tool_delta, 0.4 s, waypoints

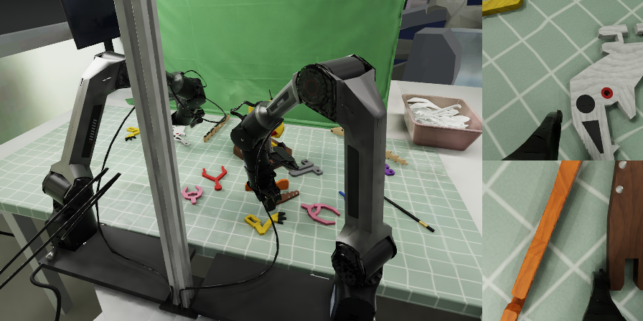R 68 518 621, 22 97 12, 46 1 -89, 38. L -216 479 978, -37 74 56, 83 0 56, 82. Camera 531, 0 54 84, 100 0 0

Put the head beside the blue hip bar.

R500500500500500500499 L490500548500500500501
